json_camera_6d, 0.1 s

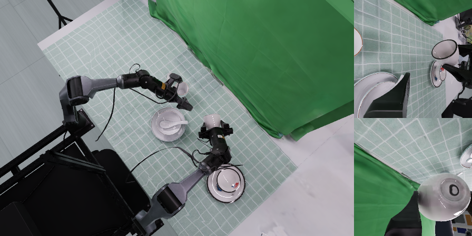R 160 30 1174, -4 -48 88, -99 13 2, 69. L 32 -62 1162, 73 43 53, 40 36 -84, 99. Camera 1318, 0 -26 -97
{"right": {"position": [0.160, 0.030, 1.174], "rotation": [0.123, 0.870, 0.477, -0.992, 0.128, 0.022], "gripper": 0.069}, "left": {"position": [0.032, -0.062, 1.162], "rotation": [0.548, -0.832, -0.088, 0.403, 0.355, -0.843], "gripper": 0.099}}

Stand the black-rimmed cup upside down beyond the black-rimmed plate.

{"right": {"position": [0.177, 0.044, 1.167], "rotation": [0.340, 0.874, 0.348, -0.940, 0.303, 0.158], "gripper": 0.028}, "left": {"position": [0.027, -0.082, 1.213], "rotation": [0.524, -0.845, -0.104, 0.566, 0.437, -0.699], "gripper": 0.098}}
